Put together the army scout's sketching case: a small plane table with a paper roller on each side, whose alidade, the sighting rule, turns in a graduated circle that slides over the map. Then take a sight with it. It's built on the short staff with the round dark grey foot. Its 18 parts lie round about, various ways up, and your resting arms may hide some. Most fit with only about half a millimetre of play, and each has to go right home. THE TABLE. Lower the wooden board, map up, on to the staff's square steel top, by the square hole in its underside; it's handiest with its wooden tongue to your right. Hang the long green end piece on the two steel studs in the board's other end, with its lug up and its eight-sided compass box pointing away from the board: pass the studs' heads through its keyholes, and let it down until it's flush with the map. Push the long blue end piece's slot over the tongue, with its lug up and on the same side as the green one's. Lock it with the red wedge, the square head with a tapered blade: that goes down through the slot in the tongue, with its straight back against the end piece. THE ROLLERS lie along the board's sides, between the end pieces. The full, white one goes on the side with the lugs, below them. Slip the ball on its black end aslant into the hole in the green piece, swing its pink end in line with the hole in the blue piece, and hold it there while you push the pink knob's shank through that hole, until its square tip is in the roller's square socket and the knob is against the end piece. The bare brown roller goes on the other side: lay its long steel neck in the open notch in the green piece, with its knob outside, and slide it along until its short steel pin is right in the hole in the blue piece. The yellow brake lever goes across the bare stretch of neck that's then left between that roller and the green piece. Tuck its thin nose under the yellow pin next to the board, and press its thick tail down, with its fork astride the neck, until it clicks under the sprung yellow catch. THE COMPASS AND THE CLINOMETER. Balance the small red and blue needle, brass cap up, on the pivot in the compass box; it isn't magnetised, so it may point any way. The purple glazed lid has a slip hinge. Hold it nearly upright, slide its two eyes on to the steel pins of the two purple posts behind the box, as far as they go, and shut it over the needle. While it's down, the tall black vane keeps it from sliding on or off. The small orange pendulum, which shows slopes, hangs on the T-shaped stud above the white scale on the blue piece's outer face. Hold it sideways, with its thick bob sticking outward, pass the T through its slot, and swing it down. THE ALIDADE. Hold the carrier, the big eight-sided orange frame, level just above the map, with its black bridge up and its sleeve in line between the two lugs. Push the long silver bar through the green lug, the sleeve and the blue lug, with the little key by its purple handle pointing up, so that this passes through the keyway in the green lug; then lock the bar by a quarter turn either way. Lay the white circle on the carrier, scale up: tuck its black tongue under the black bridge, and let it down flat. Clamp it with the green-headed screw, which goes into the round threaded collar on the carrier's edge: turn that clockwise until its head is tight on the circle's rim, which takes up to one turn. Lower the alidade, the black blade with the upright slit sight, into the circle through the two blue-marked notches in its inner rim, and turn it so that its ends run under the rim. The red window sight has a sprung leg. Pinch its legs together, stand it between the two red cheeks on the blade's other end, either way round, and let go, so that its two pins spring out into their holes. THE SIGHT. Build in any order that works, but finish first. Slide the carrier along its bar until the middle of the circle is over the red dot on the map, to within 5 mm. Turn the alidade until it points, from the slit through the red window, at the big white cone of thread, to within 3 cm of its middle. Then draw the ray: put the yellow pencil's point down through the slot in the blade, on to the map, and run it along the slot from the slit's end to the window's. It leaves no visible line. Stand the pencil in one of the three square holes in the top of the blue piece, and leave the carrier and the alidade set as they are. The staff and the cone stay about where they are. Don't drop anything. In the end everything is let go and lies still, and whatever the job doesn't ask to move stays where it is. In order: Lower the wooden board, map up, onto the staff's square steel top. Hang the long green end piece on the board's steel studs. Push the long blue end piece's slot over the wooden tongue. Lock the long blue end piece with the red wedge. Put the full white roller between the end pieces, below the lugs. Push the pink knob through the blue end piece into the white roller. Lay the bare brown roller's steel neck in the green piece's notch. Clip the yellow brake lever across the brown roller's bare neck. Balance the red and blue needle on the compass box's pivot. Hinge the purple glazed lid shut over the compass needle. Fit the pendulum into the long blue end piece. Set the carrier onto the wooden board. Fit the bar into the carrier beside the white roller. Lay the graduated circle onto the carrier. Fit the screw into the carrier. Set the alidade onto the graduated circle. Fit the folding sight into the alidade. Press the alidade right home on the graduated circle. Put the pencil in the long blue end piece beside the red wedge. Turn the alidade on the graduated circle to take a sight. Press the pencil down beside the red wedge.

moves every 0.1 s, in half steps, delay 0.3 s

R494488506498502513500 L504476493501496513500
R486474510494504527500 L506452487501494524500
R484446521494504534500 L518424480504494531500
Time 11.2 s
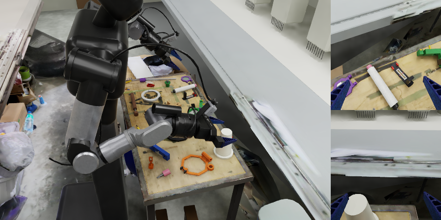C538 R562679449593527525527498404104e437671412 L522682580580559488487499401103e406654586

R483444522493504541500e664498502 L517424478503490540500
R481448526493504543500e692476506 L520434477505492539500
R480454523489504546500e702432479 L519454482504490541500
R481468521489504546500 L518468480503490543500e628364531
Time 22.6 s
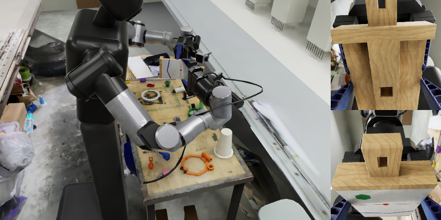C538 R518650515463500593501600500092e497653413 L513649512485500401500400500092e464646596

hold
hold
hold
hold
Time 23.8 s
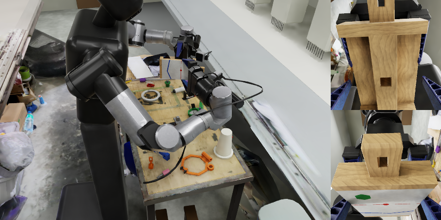C538 R518650515463500593501600500092e497653412 L513649517485500401500400500100e464645597

L503498509
hold
hold
R499512494489508510490 L502514525507492500500
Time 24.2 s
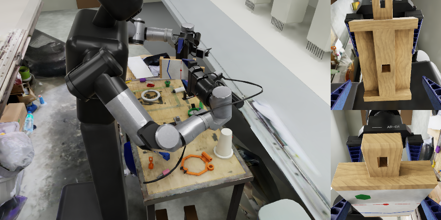C538 R518650515463500593501600500092e496653411 L515649524485500401500400500100e464643599

R499526487478516519490 L505530551514484500500
R493542478468522527490 L508546572521476501500
R491546477462526533490 L507552584525472502500
R488546475461526534490 L506556590526472500500
R488546475462524533490 L506556590526472500500
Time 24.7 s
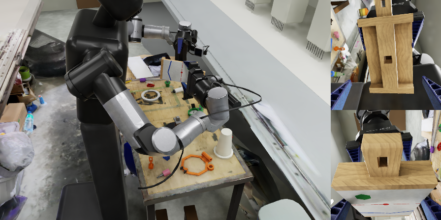C538 R519653513472508596490599489092e494652406 L516653531493506400501400494100e460641601

R488548475462524533490 L507554588525472502500
R489546476461526534490 L506552585524472504500
R489544476459526533490 L506542568519478503500
R489544476460524531490e511450479 L502532552514484500500
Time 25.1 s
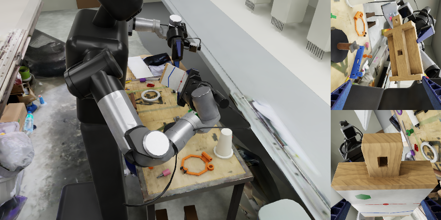C538 R519663508487530594460586467092e490645393 L517665550514525404504403476100e449634608

R489544476462524533490e517458489 L501516527507492500500
R489544476462526533490 L499506509
R492544476460526531490
R490544475460524531490
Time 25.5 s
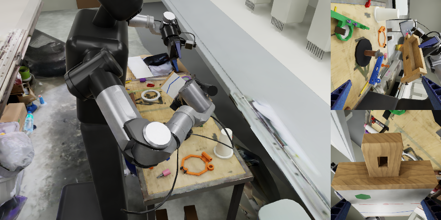C538 R518673503494555584432559457092e491634386 L518672562526536411509407465100e443630610

R493544474460524531490
R495544475459526533490
R497546479468522527490
R499546483474516521490
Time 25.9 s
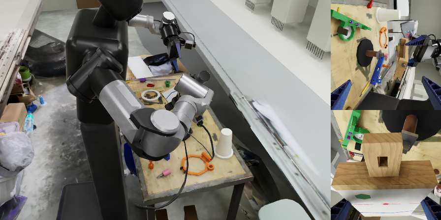C538 R516684496492578563410521462092e498626389 L518672562527537411509407465100e442630610

R500546488485510512490
R504542498
R499528497e495522504
R497510498e496514502
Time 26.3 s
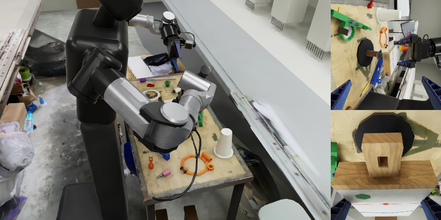C538 R516693493486586549404500472092e502626394 L518672563527537411509407464100e442630610

hold
hold
hold
hold
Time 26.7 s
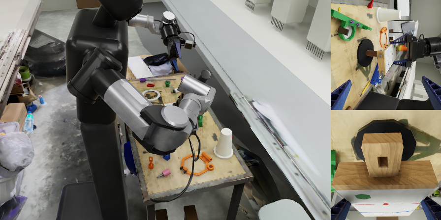C538 R516696493486586549404500473092e502629394 L518672563527537411509407464100e442630610

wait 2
R499500502
R498498503501498498490
R499502502
R500506500
R500508500
R500508500
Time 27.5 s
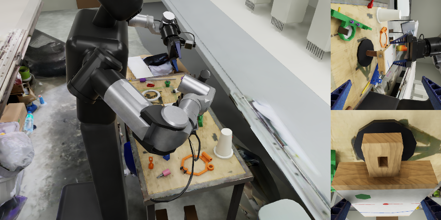C538 R515696493486586549404501472092e502629394 L518672563527537411509407464100e442630610

R500508500
R502506501
R501508498
R501508498
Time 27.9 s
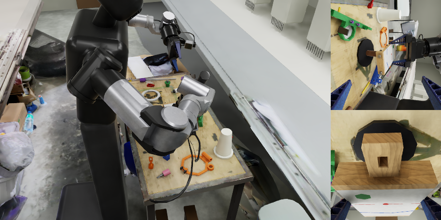C538 R515697493486586549404501472092e502630394 L518672563527537411509407464100e442630610

R501512498
R500500500
R500500500
hold
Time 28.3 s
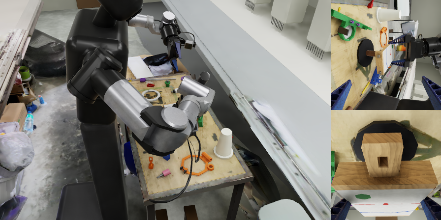C538 R516698494487586549404501471092e502630395 L518672563527537411509407464100e442630610

hold
hold
hold
R501498498
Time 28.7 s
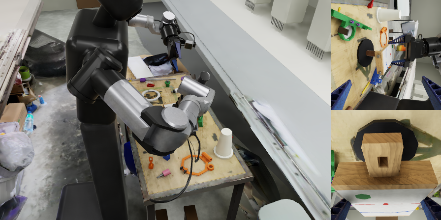C538 R515698494486586549404501472092e502630395 L518672563527537411509407464100e442630610

R501494498
R500496500
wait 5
R501498498
R502500494
R500502493
R500502493
R498504496
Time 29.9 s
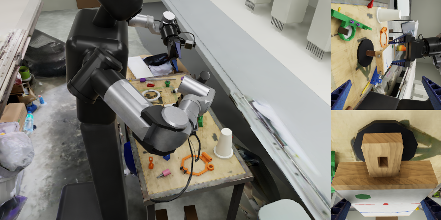C538 R516697493487586549404501472092e502630395 L518672563527537411509407464100e442630610

R498506499
R498508499
R500508500
R500512500
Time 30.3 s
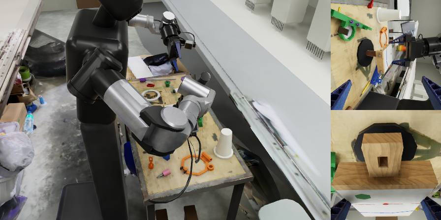C538 R516698492486586549404501472092e501630394 L518672563527537411509407464100e442630610

R501516498
R499514497
R499516497
R499518497
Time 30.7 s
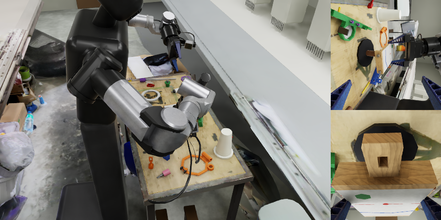C538 R516699493486586549404501471092e501630394 L518672563527537411509407464100e442630610

R499514497
R499512497
R499512497
R499510497
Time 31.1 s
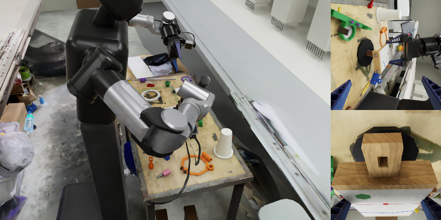C538 R516701493486586549404501472092e501631394 L518672563527537411509407464100e442630610

R499506497
R499506497
R499506497
R499504497
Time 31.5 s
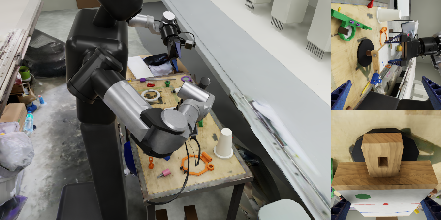C538 R516702493487586549404501472092e501632395 L518672563527537411509407464100e442630610

R499504497
R499504497
R499504497
R499504497
R499504497
R501504498
R501504498
hold
R500500500
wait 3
R500500500500500500514
R500500500500500500511
R500500500500500500509
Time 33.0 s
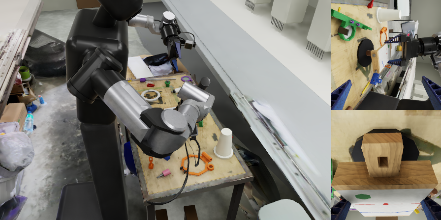C538 R516703493486586549404501472092e501632395 L518672563527537411509407464100e442630610

hold
hold
hold
hold
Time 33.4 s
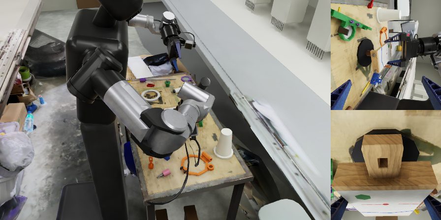C538 R516703492486586549404501472101e501632394 L518672563527537411509407464100e442630610

hold
R501492496
R504484491
R505470484
R506460483
R508458481
R506460483
R504476491
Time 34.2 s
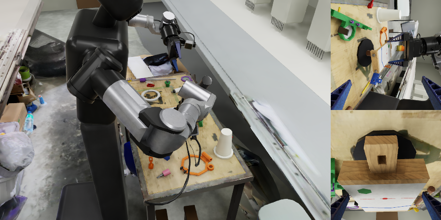C538 R516699490486586549404500472101e500630393 L518672563527537411509407464100e442630610

R501492498
hold
hold
hold
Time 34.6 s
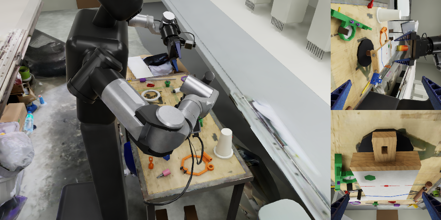C538 R517693487487586549404501472101e499626390 L518672563527537411509407464100e442630610

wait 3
R503480481 L508514488513504502478
R506462461502502501500 L514528475525508502478
R513446444503504499500 L517536459535512501489
R510438433502506501500 L520544451541514503500
R514434428500506500500 L521542447542516501500
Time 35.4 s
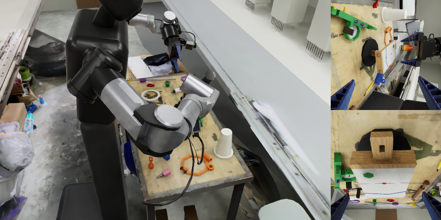C538 R518689483486586550404501472101e497622387 L520676561524546414510411455079e445628611

R514434428501504498500 L522544448544516502500
R514432428503506499500 L522544445544518502500
R514432428502508501500 L524542442542518501500
R516434427500506500500 L523542443541518503500
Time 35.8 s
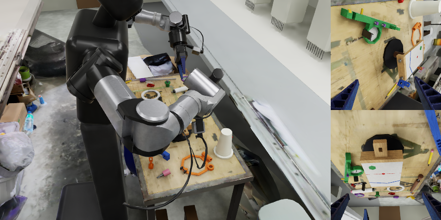C538 R519677470487585551403501475101e490612379 L524685553516569430508428431079e452625610

R518434425502506501500 L522544445543518504500
R516436427502508501500 L522544445544516502500
R517440430500508500500 L520544444543518504500
R513454447 L519542448542518506500
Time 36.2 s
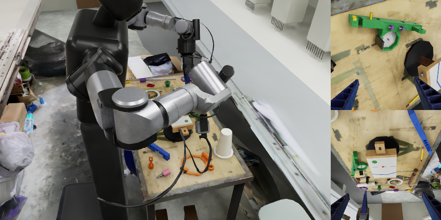C538 R522661453488584553402500478101e480599373 L530697543507591459500459409079e471626601

R510464459 L522542455541514503500
R504482479 L519534464532510502500e556518415
R505496492 L513526473524508504500
L506514487513504502500
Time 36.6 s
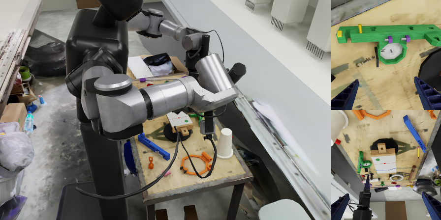C538 R523650442489584554402500481101e474591372 L534706533501599489490489401079e488630586

L502504494
hold
hold
hold
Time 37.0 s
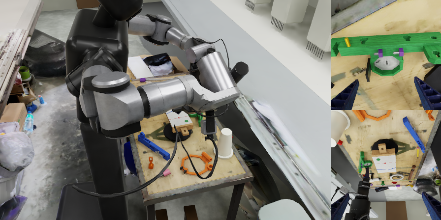C538 R524650441490584554402500481101e474590372 L536710529500600500487500401079e495632575

hold
L500522500
L500542500
L496546499
L498538499
L498530499
L498526499
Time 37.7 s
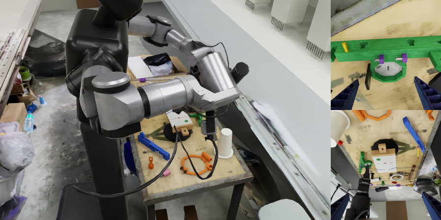C538 R524650441490584554402500481101e474590372 L536715529500600500487501401079e495634574

L498514499
L498504499
hold
hold
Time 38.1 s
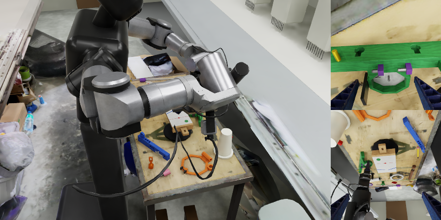C538 R524650441490584554402500481101e474590372 L536720529500600501487501401079e494636573

L498502499498500499460
L498502499498500499460
L500500500500498500460
L500500500500498500460
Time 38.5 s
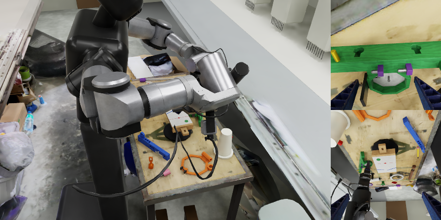C538 R524650441490584554402500481101e474590372 L536721529500600500486500401071e494636573

L500500500500500500460
L500500500500500500460
hold
hold
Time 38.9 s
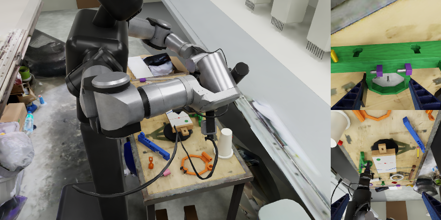C538 R524650441490584554402500481101e474590372 L536721529500600500487500401061e494636573

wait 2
R499524516500500500460 L500468500
R498548529500498500460 L500438500
R492572545499494502460 L491408499502516501490
R494584553497494501472 L476396501504530505490
R491586558498494499484 L468392501504538505490
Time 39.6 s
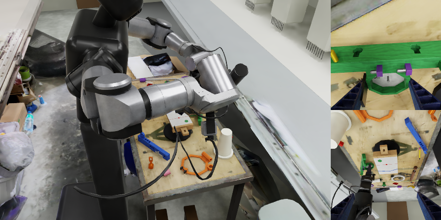C538 R524655444490584554402500481068e476594373 L536715530500600500487500401061e495634574

R493584558498492499495 L462394504506544506490
R492584557497492501500 L449416505507558507490
R493584558498494499500 L441434507509566508490e507436507
R494582556498494499500 L432460508511568512490e508442503
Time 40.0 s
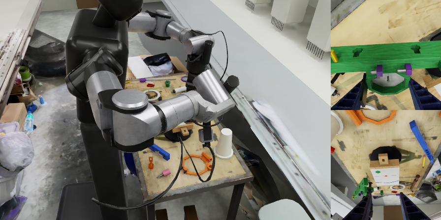C538 R524671453489585551402500478041e482604374 L529696530495600504465502406061e496625577

R494578553498494499500 L437474512512570510490
R500560540498496499500 L434520510511568512490
R499546531e515546524 L439554510510564511490
R503522517e506528513 L448570499508548510490e508508484
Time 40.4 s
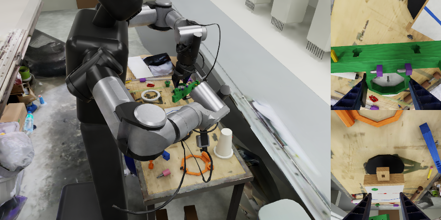C538 R523692465487586548404500473040e490618379 L515684532492598515421503438061e498615578

R499504504 L464568489506534506490e512500474
R503496499 L490544482503518502490
L501526472501506503490
L508512481
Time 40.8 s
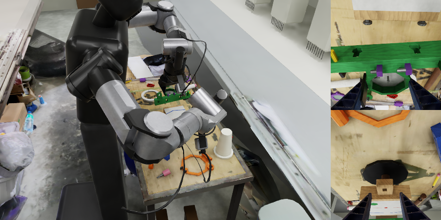C538 R522698469486587548404500472040e492625383 L506695533493597523405501468061e499617575

L502504494e505486492
Le504484498
hold
hold
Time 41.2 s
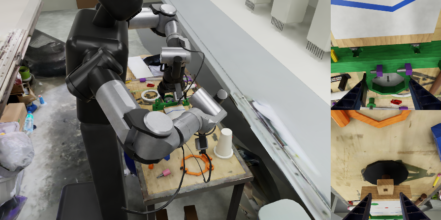C538 R522698469486587548404500472040e492625383 L505700528493597524404499474061e501618570

hold
R498514511
R494528520
R492530519
R497526512
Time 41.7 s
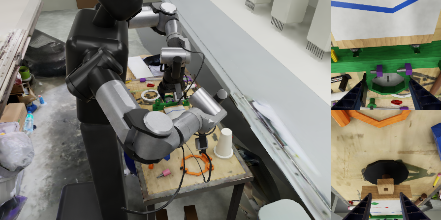C538 R523698470487587548404501472040e492626383 L506700529493597524404500474061e502617570

R499522509
R496520507
R498512503
R499506502
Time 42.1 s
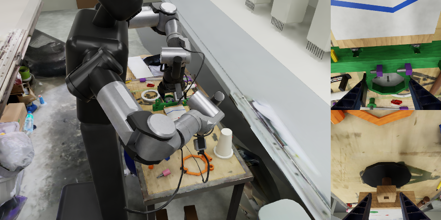C538 R522703473486587548404501472040e493628385 L506700529493597524404500473061e502617570

hold
hold
R501502498500498500460
R501502498500498500460
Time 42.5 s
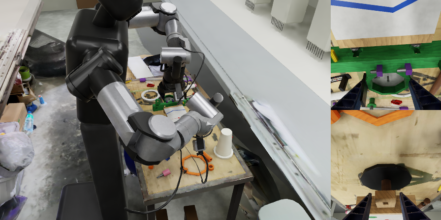C538 R521705474486587548404500472040e493630386 L506700529493597524404500473061e502617570

R500500500500500500475
R500500500500500500475
R500500500500500500475
hold
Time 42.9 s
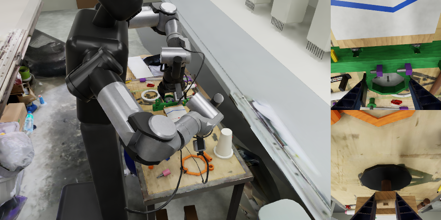C538 R521705474486586548404500472026e493630386 L506700529493597524404500473061e502616570

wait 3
L500498500
L500496500
hold
L502498497e508472488
L502498494e510468485
L507498497
hold
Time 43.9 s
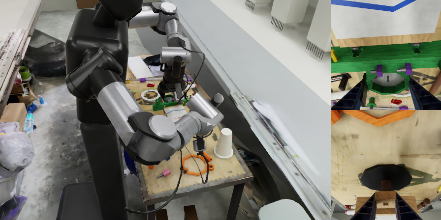C538 R521705474486586548404500472026e493630386 L505700528492597524404499473061e502615570

hold
hold
hold
hold
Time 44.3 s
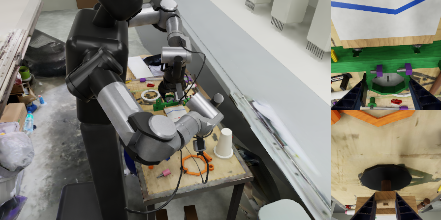C538 R521705474486586548404500472026e493630386 L506699528493597524404500473061e503612568

L498502499
L497502501
L498502499
L499500494e505486489
L500500493e506482487
L503500495
L504500493
L505500489
L504500486
L500500500500500500490
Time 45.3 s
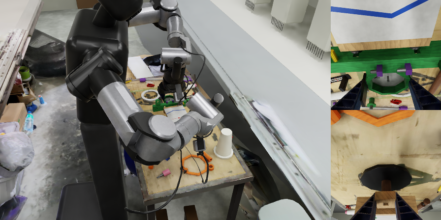C538 R521705474486586548404500472026e493630386 L506700528492597525404499473061e503610567

hold
hold
hold
hold
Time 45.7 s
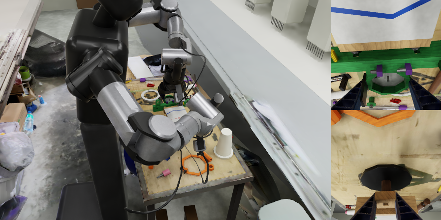C538 R521705474486587548404500472026e493630386 L506700527492596526404499473061e504610566

hold
hold
L499500502
L499500504
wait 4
L500500500
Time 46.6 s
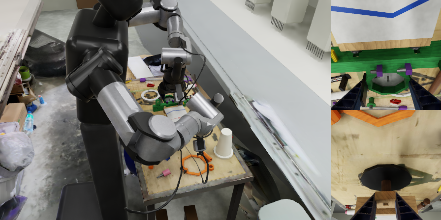C538 R521705474486586548404500472026e493630386 L506700528492596525404499473061e503610567

L501500498499500497490
hold
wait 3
L501498498
hold
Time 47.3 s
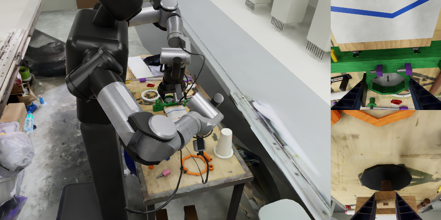C538 R521705474486586548404500472026e493630386 L506700527493597525404500473061e503610567

L502496497
L503498495
L503498495
L501500496
L502500494
L503500492e504488491
L502498489e503486488
L503498492
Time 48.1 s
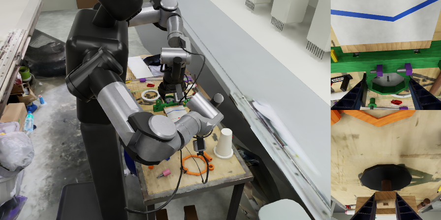C538 R521705474486586548404500472026e493630386 L506699527494597525404501473061e503610566

L503500495
L502500497
L502500497
L502500497
